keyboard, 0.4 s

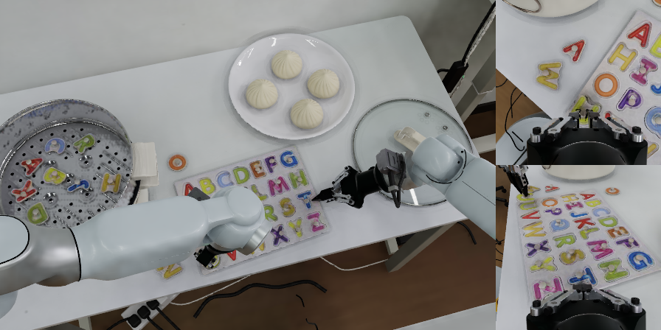R 153 1057 399, -72 70 -1, -3 0 100, 0. L -81 1029 262, -19 98 4, 57 8 82, 8. Camera 1071, 0 91 42, 100 0 0

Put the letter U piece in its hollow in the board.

L> d2 f9 x8
